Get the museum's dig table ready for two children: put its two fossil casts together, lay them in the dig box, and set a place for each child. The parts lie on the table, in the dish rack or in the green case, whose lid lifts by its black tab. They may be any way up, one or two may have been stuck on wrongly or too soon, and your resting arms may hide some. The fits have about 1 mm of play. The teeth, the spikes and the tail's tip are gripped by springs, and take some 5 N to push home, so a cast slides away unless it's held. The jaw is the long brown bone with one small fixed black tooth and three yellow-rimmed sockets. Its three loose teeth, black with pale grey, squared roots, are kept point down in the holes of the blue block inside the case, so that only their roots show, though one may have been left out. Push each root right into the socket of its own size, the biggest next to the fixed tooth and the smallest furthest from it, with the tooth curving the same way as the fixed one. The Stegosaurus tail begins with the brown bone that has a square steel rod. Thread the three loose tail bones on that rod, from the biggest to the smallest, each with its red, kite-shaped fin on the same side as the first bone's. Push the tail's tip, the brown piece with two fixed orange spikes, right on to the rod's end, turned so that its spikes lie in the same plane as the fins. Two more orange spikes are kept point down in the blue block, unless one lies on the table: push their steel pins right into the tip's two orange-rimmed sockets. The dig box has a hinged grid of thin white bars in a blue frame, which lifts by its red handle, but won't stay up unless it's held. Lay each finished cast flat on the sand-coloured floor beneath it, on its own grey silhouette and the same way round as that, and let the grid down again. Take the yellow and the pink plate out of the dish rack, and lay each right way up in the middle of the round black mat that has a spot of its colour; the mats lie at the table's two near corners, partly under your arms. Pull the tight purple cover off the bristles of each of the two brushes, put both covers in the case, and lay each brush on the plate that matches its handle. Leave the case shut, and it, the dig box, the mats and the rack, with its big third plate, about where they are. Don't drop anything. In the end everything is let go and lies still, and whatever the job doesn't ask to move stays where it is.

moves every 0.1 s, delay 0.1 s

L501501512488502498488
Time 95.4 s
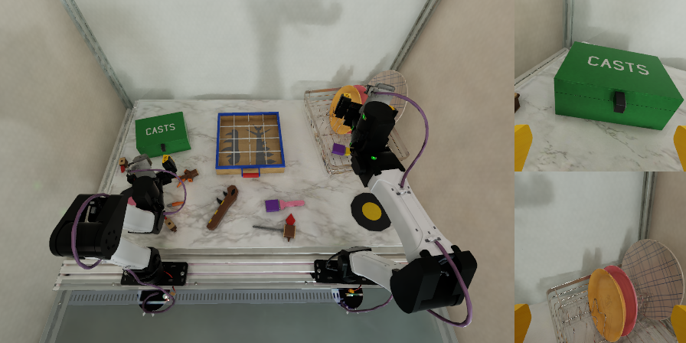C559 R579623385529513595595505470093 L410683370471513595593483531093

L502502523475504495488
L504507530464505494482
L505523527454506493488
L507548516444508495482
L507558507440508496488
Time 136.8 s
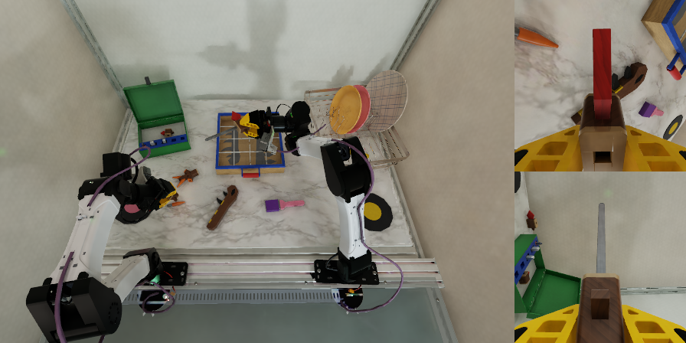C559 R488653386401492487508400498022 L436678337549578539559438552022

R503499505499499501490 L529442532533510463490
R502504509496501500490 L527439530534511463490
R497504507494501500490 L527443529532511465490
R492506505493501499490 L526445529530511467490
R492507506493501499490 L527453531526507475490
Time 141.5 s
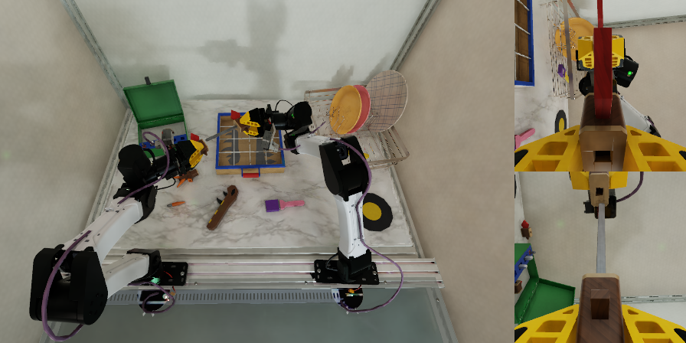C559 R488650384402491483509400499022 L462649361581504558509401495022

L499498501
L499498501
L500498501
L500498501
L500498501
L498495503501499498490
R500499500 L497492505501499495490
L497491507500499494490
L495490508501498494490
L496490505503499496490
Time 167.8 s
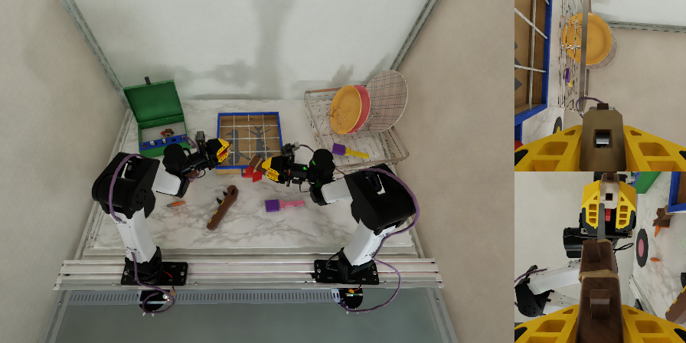C559 R506672358401502515502600500022 L478675382585498552494400505022

L499498500
hold
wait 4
L502505498502502502490
L504509496504504504490
L505502494507505505490
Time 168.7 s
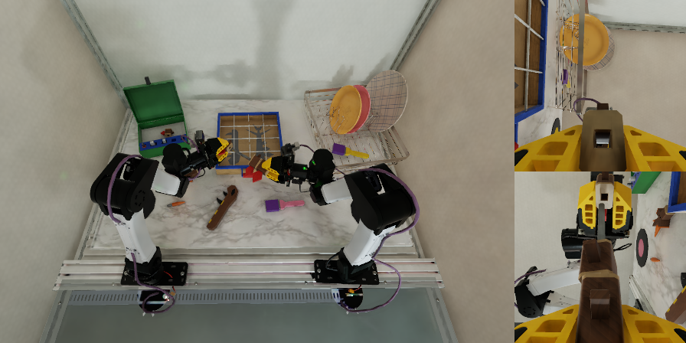C559 R506672358401502515502600500022 L478674382585497553494400504022

L505495492510506505490
L504496493507506503490
L504496493504505502490
L504498494503504502490
L503498495504504502490
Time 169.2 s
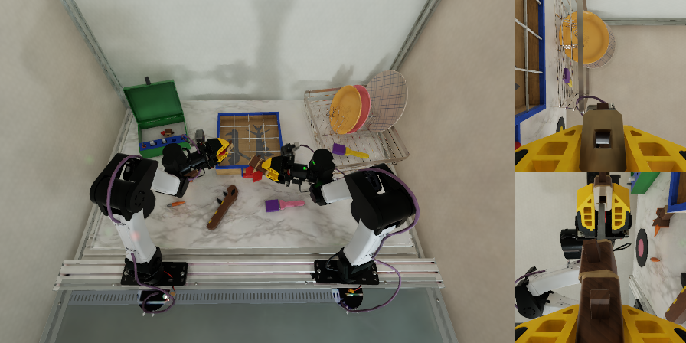C559 R506673358401502515502600500022 L478673381586497551496400500022

L503499497502503501490
L502500498500502501490
L502500498
L502501498
L502502498
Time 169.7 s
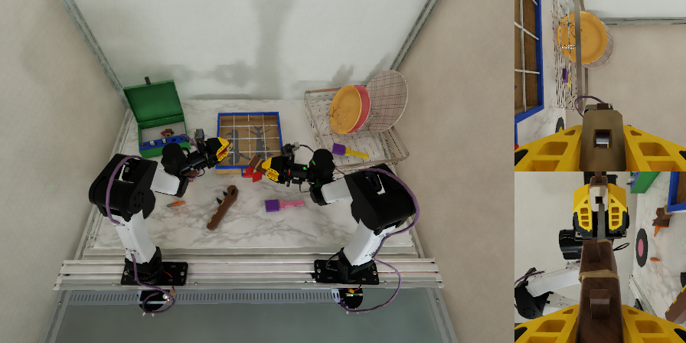C559 R506673358401502515502600499022 L478672381586496551496400498022

L502502498
L502502498
L502502498
L502502498
L502502498
L502502498
L502502498
L502502498
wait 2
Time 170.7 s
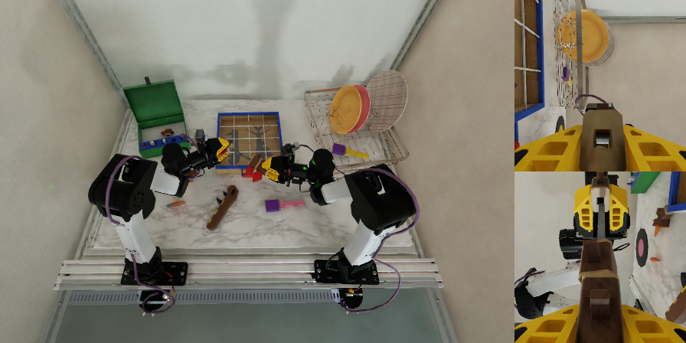C559 R506672358401502515502600500022 L479672380586497550497400499022

hold
L507500496501502500490
L512500493500503500490
L515500492500504500490
L515500491500504500490
L509500495501503501490
L506499497502501501490
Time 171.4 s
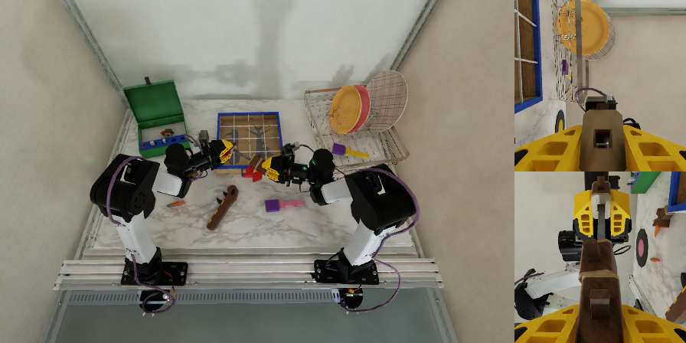C559 R506672358401502515502600500022 L482672378588497547497400499022

L504499498
L503499498501501500490
L500499500500500500490
L497500502499499499490
L498500502
L498500502
hold
L499500502
L499500501
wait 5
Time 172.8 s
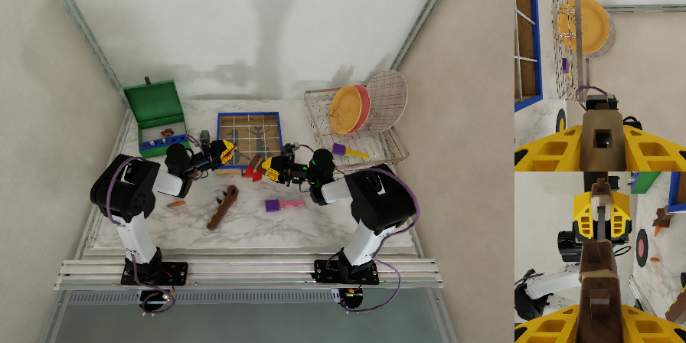C559 R506672358401502515502600500022 L483672378589497546497400499022

L506496497502498499490
L513493492504497500490
L517493489505497500490
L519492488506496500490
L516492490506495500490
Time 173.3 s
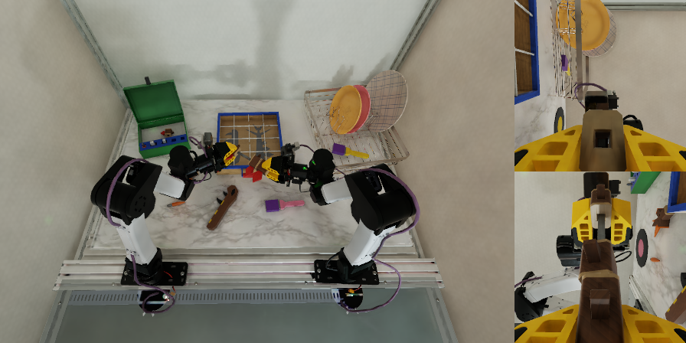C559 R506672358401502515502600500022 L486672375588497547497400500022

L517492489507496501490
L517491489507496501490
L515491490507495500490
L510492494505495500490
L504492498504496499490
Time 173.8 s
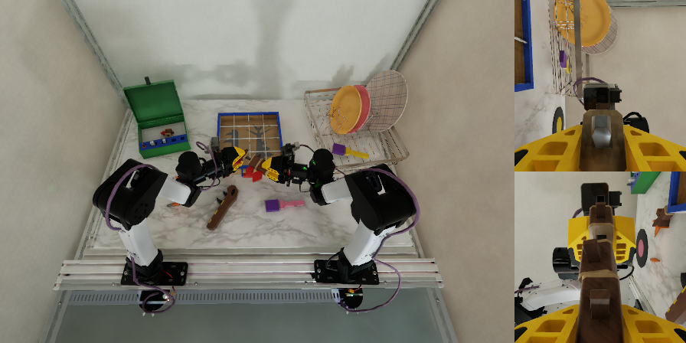C559 R506672358401502515502600500022 L493672371587498549498400499022

L499492502505496499490
L498493502505496500490
L497497503502497499490
L495501504498497499490
L496501504499497499490
L497501503
L498500502
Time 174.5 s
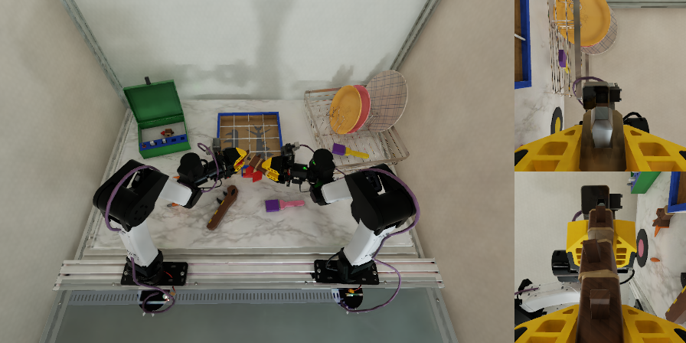C559 R506672358401502515502600500022 L494672370587498549498400500022

L497501502
L497501503
L497501503
L498501502
L498501502
L497501503
L497501503
L497501503
L498501502
L498501502
L497500503500498500516
L497501503500498500516
L498501502500498500514
L498501502
L498501502
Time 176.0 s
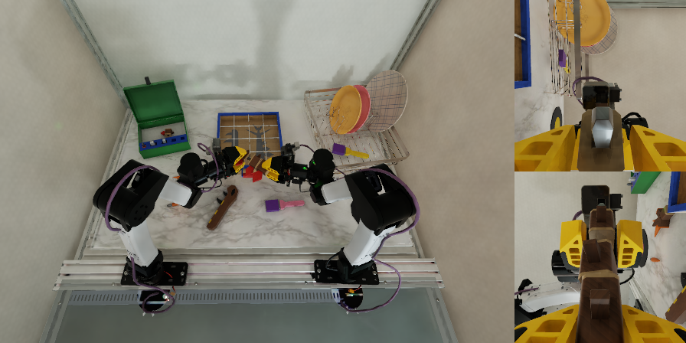C559 R506672358401502515502600500022 L494672370587498549497400500036

L497501502
L480497495503500500500
L463493487506502501500
L450493496505502508500
L449489506506504515500
L452497517503505526500
L453511524498505535500
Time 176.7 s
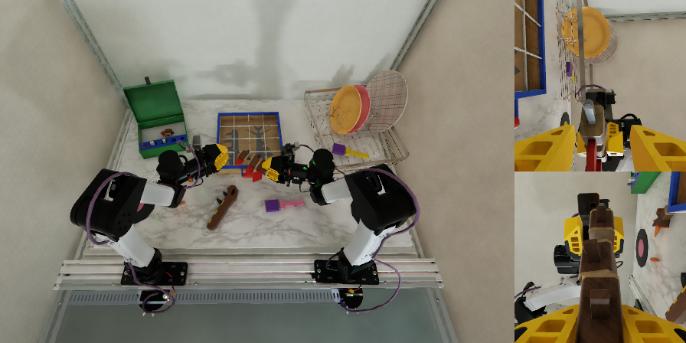C559 R506672358401502515502600500022 L476669372584502554505400496036

L450529530491503542507
L445547530485501547507
L439552528483500550506
L433551530483499552500
L429553528483499554505
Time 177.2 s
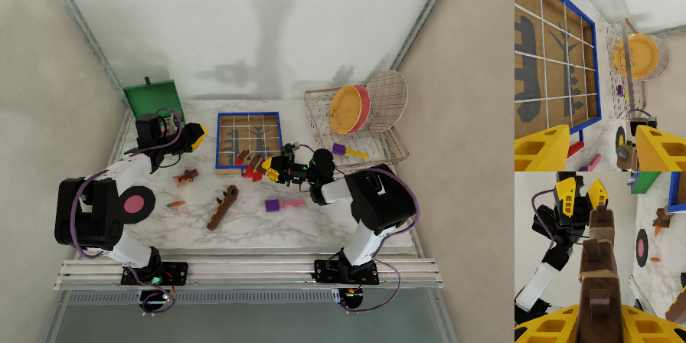C559 R506672358401502515502600500022 L456667389573536558547412496043

L430552522483500553500
L433550517483501551505
L433545518484500549500
L430539521485499549500
L427535523486498549500
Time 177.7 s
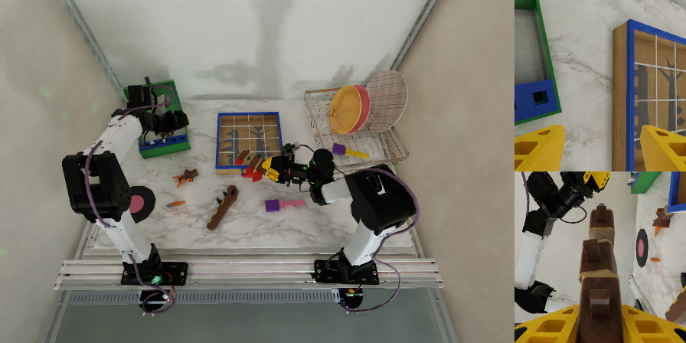C559 R506672358401502515502600500022 L431676406535575557589454506050

L435535527490498544500
L442536529493498538500
L460547515491499526500
L474554505490500516500
L484544501492500509500
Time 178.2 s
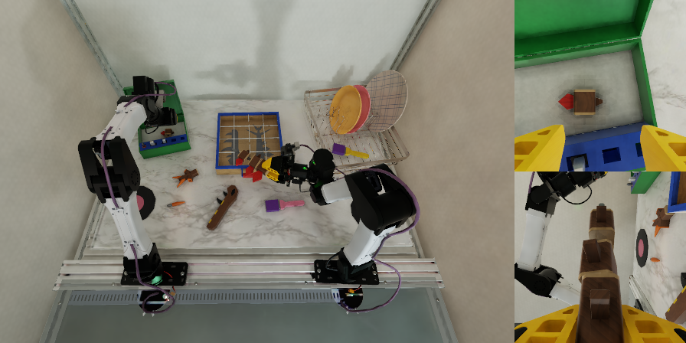C559 R506672358401502515502600500022 L412687417497586551599497510050

L489535502495500506500
L492527501496499503500
L493524500496498502500
L494523500496499502500
L494523499495500502500
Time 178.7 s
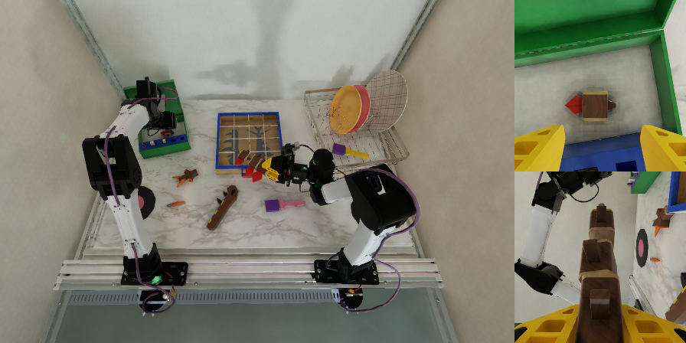C559 R506672358401502515502600500022 L411690418495586551599500510050

L495520500496499501500
L495517502497498500500
L495517502497498500500
L495517502497498500500
L495517502497498500500
L495517502497498500500
L495517502497498500500
L495517502497498500500
L496514502
L497506502
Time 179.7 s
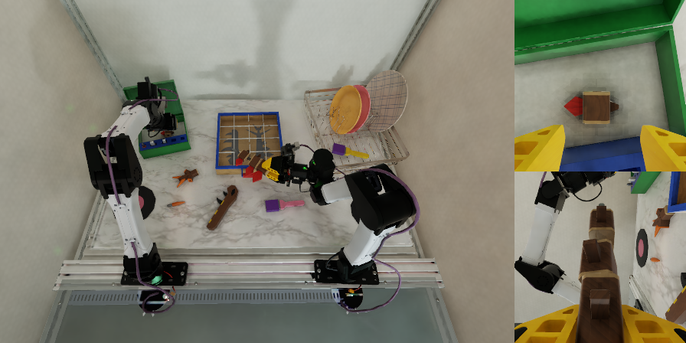C559 R506672358401502515502600500022 L410695418494587548599500512050

L498498503
L499494503
L499494503
L499494503
L498494503
L499494503
L499495502
L499496502
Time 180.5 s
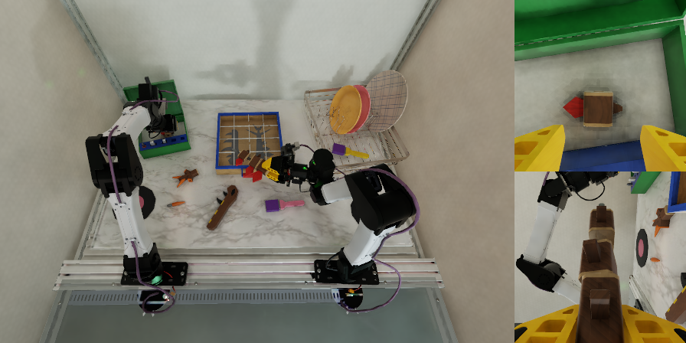C559 R506672358401502515502600500022 L410695418494587548599500512050

L499496502
L499496502
L500507503500504500500
L502517504499507499500
L501523505499507499500
L502524505499506499500
L504521505500506499500
L505518506501505499500
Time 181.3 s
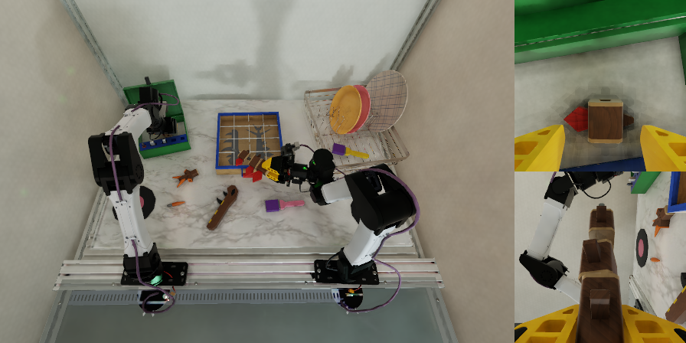C559 R506672358401502515502600500022 L408701420494588548599501511050

L506514503500504498500
L506512500499503497500
L506509498499503498500
L506507498499504498500
L503505499499502499500
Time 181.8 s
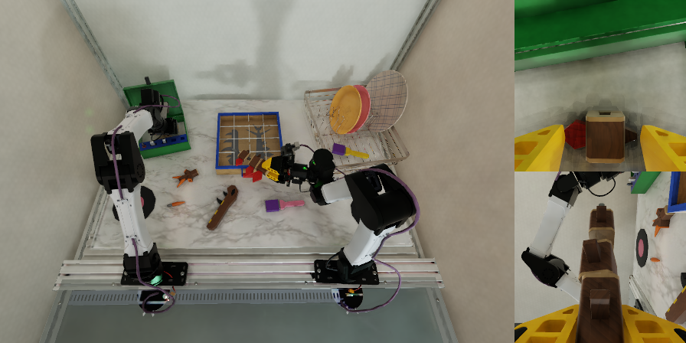C559 R506672358401502515502600500022 L408703421494587549599501510050

L501503499499500500500
L501503499
L501503499
L502503499
L502503499
L502503499
L502503499
L502503499
L502503499
L502502499
L501501499
hold
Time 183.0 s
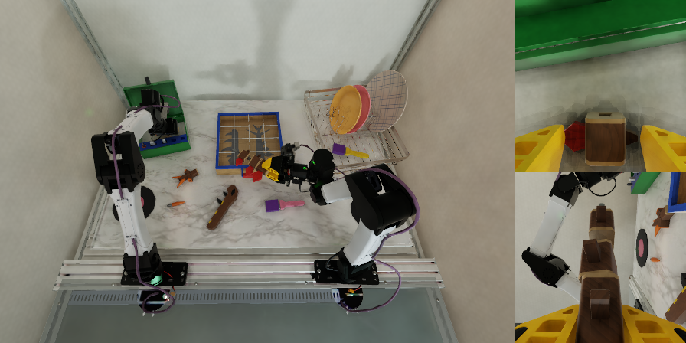C559 R506672358401502515502600500022 L408704421494587549599501510050

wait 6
L501500500500500500481
L500500500500500500481
L500500500500500500460
L500500500500500500468
L500500500500500500476
